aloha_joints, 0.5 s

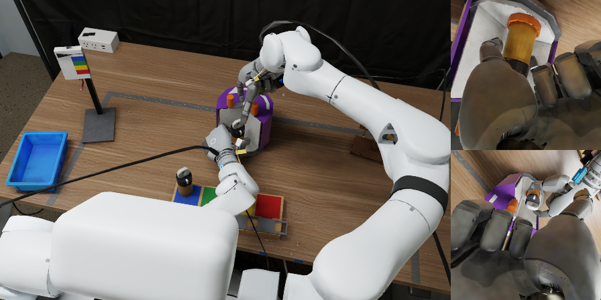R joints 31 -38 -87 -97 -2 -26 57, 577 -36 240, -32 1 -95, -94 -16 31, 94, tips -35 -103 244, -33 -217 244, -3 -139 141, 17 -141 135, 35 -148 125. L joints 43 -15 35 -76 30 57 43, 621 -2 57, 57 -28 -77, 44 90 0, 49, tips -65 136 225, -63 196 226, -30 149 127, -9 151 124, 10 157 116. Camera -168 -104 1093, 58 10 -81, 17 -98 0
[0.757, -0.263, 0.617, -1.319, 0.515, 0.998, 0.750, 0.51, -0.065, 0.136, 0.225, -0.063, 0.196, 0.226, -0.030, 0.149, 0.127, -0.009, 0.151, 0.124, 0.010, 0.157, 0.116, 0.534, -0.667, -1.512, -1.694, -0.039, -0.460, 0.991, 0.99, -0.035, -0.103, 0.244, -0.033, -0.217, 0.244, -0.003, -0.139, 0.141, 0.017, -0.141, 0.135, 0.035, -0.148, 0.125]

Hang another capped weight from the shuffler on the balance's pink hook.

[0.738, -0.264, 0.619, -1.290, 0.504, 0.990, 0.761, 0.50, -0.065, 0.136, 0.225, -0.063, 0.195, 0.226, -0.030, 0.149, 0.127, -0.009, 0.151, 0.124, 0.010, 0.157, 0.116, 0.534, -0.667, -1.512, -1.694, -0.039, -0.460, 0.991, 1.00, -0.035, -0.103, 0.244, -0.033, -0.217, 0.244, -0.003, -0.139, 0.141, 0.017, -0.141, 0.135, 0.035, -0.148, 0.125]
